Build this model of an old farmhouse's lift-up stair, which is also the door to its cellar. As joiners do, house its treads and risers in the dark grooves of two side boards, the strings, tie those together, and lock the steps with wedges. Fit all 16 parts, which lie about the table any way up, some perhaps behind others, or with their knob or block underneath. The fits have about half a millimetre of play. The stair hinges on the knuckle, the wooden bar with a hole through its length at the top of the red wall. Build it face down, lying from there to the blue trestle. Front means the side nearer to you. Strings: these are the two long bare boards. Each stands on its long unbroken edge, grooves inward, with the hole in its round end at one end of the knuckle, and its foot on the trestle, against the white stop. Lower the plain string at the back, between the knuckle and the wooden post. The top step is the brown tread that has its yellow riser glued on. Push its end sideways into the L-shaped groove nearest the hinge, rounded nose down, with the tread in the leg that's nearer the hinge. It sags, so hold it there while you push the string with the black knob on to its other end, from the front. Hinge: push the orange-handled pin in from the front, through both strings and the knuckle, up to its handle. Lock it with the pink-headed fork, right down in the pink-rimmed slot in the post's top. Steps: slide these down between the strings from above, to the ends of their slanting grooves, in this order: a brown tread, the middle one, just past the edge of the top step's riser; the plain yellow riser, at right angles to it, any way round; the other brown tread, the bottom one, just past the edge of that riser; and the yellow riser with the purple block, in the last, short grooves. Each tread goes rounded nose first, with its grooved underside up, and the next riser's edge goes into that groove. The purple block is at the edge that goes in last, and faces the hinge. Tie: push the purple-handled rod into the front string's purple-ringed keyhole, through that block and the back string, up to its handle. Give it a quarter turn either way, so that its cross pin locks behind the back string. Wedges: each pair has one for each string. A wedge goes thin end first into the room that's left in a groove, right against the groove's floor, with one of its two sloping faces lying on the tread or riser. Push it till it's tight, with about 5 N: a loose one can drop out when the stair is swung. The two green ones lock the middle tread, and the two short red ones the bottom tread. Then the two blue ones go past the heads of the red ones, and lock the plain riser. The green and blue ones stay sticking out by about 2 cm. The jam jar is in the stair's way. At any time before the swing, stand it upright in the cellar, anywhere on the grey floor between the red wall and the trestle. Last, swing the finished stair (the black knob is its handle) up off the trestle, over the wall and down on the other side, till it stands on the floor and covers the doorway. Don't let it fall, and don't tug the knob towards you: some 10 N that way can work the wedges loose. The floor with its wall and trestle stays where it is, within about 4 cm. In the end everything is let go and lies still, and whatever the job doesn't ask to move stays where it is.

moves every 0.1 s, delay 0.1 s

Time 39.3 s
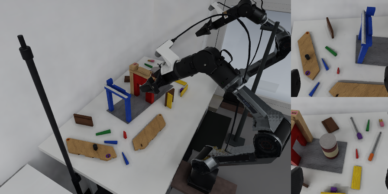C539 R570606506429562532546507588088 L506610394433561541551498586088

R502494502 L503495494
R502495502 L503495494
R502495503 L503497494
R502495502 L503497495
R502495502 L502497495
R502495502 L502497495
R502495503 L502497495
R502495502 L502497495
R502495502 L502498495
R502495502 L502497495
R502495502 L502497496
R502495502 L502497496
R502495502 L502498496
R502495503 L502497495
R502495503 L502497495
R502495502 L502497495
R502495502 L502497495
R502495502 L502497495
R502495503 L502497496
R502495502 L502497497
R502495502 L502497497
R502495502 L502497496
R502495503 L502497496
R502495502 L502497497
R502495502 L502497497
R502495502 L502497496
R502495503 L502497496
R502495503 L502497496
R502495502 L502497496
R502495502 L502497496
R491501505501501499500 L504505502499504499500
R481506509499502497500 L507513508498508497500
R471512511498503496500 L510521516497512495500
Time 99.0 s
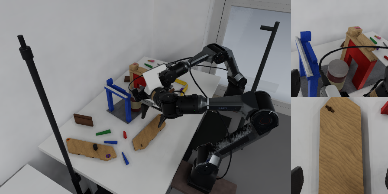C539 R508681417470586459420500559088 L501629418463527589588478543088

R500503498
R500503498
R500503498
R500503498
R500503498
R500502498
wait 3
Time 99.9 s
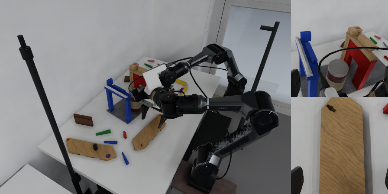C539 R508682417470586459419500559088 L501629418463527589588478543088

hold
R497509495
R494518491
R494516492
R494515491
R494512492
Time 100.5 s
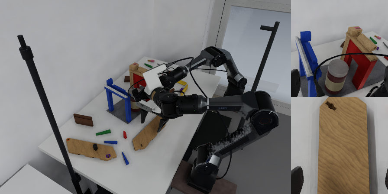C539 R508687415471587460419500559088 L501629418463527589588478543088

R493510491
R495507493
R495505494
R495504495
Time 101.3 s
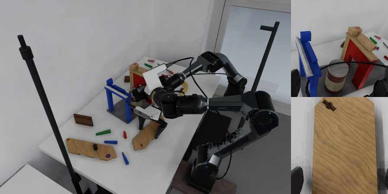C539 R505695412471587460419500559088 L501629418463527589588478543088

R496500495
R497498497
R498496498
R498496499
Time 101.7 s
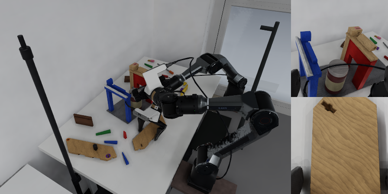C539 R504696411471587459419500559088 L501629418463527589588478543088

R498496499
R498496499
R499496499
R499496500
R499496500
R499496500
R499496500
R499496499
R499496499
R499496500
R499496499
R499496499
R499496500
R499497500
R499497500
R499497499
R499495499
R499494499
R499494500
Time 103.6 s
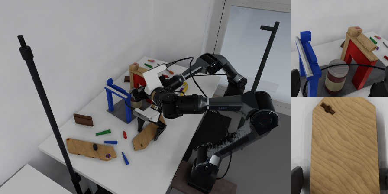C539 R504696410470586459419500559088 L501629418463527589588478543088

R500495500
R500496500
R500496500
R500496500
R500496500
R500496500
R500496500
R500496500
R500496500
R500496500
R500497500
R501497500
R501498500
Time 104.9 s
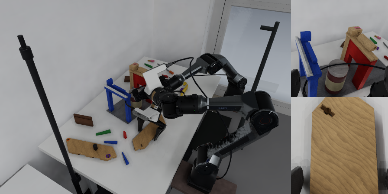C539 R504696410470586459419500559088 L501629418463527589588478543088

hold
hold
R500499500500500500460
R500499500500500500460
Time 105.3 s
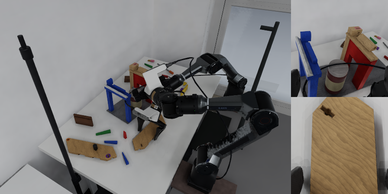C539 R504695410470586459419500559074 L501629418463527589588478543088

R501500500500500500460
R500500500500500500460
R500499500500500500460
R500500500500500500460
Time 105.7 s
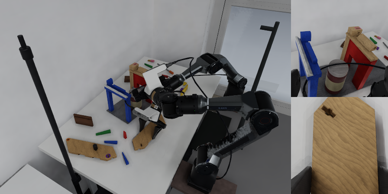C539 R504695410470586459419500559067 L501629418463527589588478543088

R501492500
R501484500
R501478500
R499473499
R498477499
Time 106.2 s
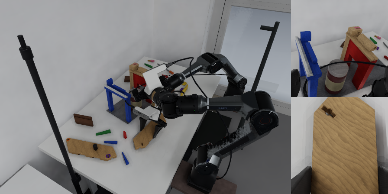C539 R505693411472587460419501559067 L501629418463527589588478543088

R498484499
R498491499
R498494499
R498494499
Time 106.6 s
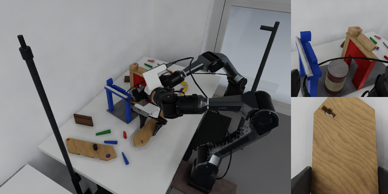C539 R505689411471587460419501559067 L501629418463527589588478543088

R498494499
R498494499
R498494498
R498494498
R498494499
R498494499
R498494499
R498494499
R498494499
R498495499
R498497499
hold
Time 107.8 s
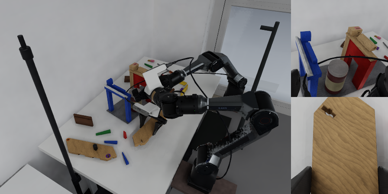C539 R504688410470586459419500559067 L501629418463527589588478543088

hold
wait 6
R513496498499501497490
R525492495498501493490
R537489494498502490490
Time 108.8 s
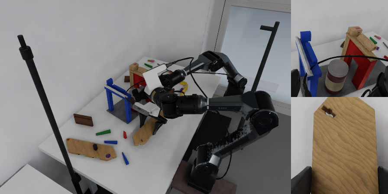C539 R505687410471587459420501559067 L501629418463527589588478543088

R544488493498502488490
R541491494498502488490
R543493496498502487490
R545494498499503487490
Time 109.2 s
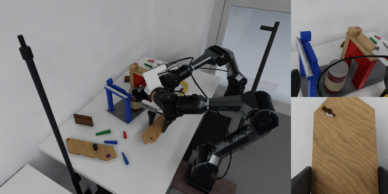C539 R518680408479588458421510561067 L501629418463527589588478543088

R549495499499503486490
R535499499499502489490
R536501500500502488490
R541501501500502487490
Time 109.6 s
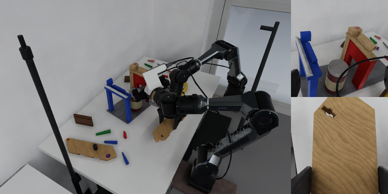C539 R529675407485589457424517563067 L501629418463527589588478543088

R549501503501502485490
R538503501500501488490
R538503502500502487490
R542502504500504485490
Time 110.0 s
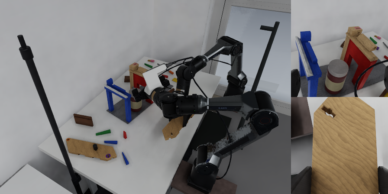C539 R539672408491590457427523564067 L501629418463527589588478543088

R549501506500505483490
R546496507497509482490
R541493507494513482490
R528491507491517483490
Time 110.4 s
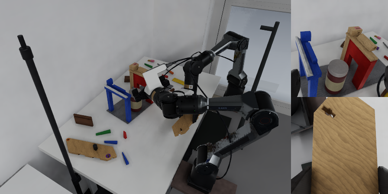C539 R550667410497589454435533569067 L501629418463527589588478543088

R518491507490519485490
R507492507489520486490
R500492507489521487490
R496492507488521488490
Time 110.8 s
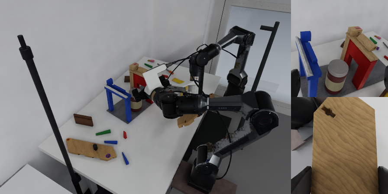C539 R554657412494582444455548575067 L501629418463527589588478543088

R494492507488521488490
R492492507487521489490
R491492507487521488490
R490492508486521488490
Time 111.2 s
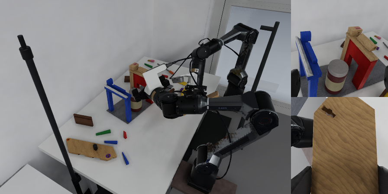C539 R552650415485575435475560576067 L501629418463527589588478543088

R490492509486521488490
R493500506490514490490
R495507502494508492490
R497513499497503493490
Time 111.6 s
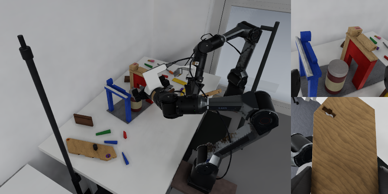C539 R550644417477568431489569571067 L501629418463527589588478543088

R498516498499502493490
R498516498499502493490
R498516498499502493490
R498516498499501493490
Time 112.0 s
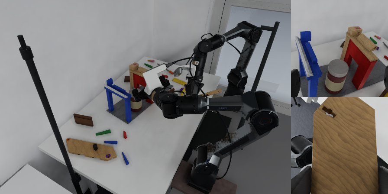C539 R549644417476567430490570571067 L501629418463527589588478543088

R499516498499501493490
R499516498499501493490
R498516498499501493490
R498516498499501493490
R499516498499501493490
R499516498499501493490
R499516498499501493490
R499516498499501493490
R499516498499501493490
R498515499500501494490
R499513499500500496490
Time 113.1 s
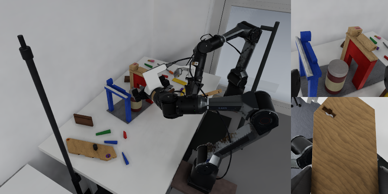C539 R549645417477567430493571570067 L501629418463527589588478543088

R500508500
R500504500
R499503500
R500504500
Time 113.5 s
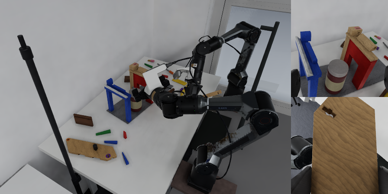C539 R549646417478568430494571570067 L501629418463527589588478543088

R500504499
R500503499
R500503499
R500504499
R500503499
R500503499
R500503499
R500503499
R500503499
R500503499
R500502500
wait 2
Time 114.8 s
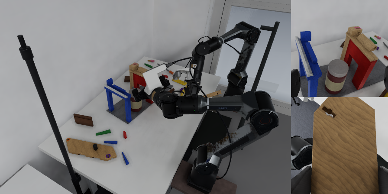C539 R549647417479568430494571570067 L501629418463527589588478543088

R497493504496506498490
R494485508492512496490
R492479513488517495490
R491473515486520495490
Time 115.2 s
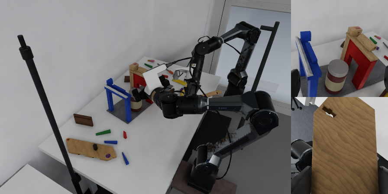C539 R547645419475565428504575566067 L501629418463527589588478543088

R491471516485520496490
R491472516485520496490
R492473517484519496490
R492473518484519495490
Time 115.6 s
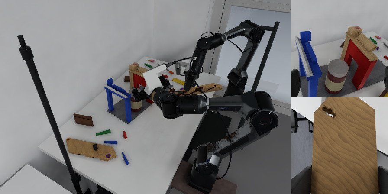C539 R544637424462555426521583551067 L501629418463527589588478543088

R493473519484519495490
R493474520484519495490
R494475521484519496490
R494476522483518496490
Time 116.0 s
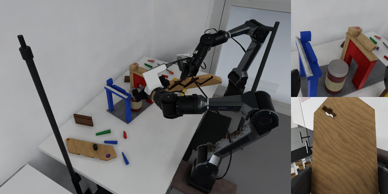C539 R542631430450547427533588534067 L501629418463527589588478543088

R495476523483518496490
R496477523483517496490
R497478524482517496490
R497479524482517496490
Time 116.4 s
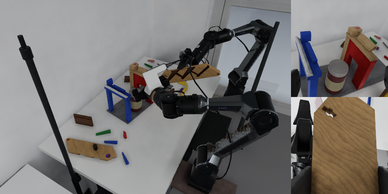C539 R540623439436535432542591507067 L501629418463527589588478543088

R498480524482516496490
R499481523483515496490
R501483517485511497490
R502484511487507498490
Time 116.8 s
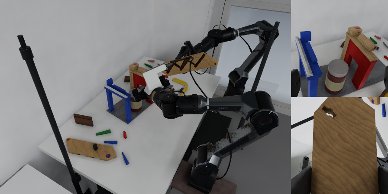C539 R539617447425526440544588483067 L501629418463527589588478543088

R502490505492503499490
R501494501496500500490
R501498499
R501499498
